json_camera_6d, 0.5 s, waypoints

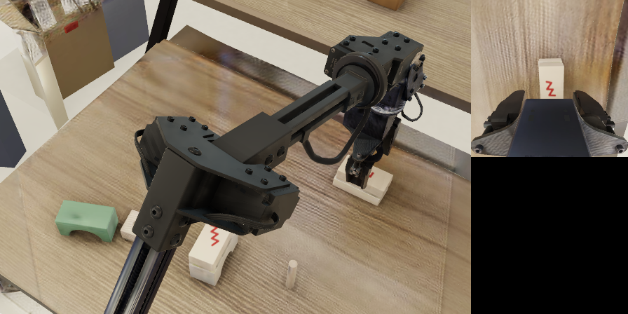R 155 3 681, 0 63 78, 55 -65 52, 50. Camera 591, 0 -63 -78
{"arm": {"position": [0.155, 0.003, 0.681], "rotation": [-0.834, -0.426, 0.350, 0.551, -0.649, 0.524], "gripper": 0.050}}

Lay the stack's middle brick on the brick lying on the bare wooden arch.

{"arm": {"position": [0.155, 0.003, 0.685], "rotation": [-0.847, -0.410, 0.339, 0.532, -0.661, 0.529], "gripper": 0.051}}
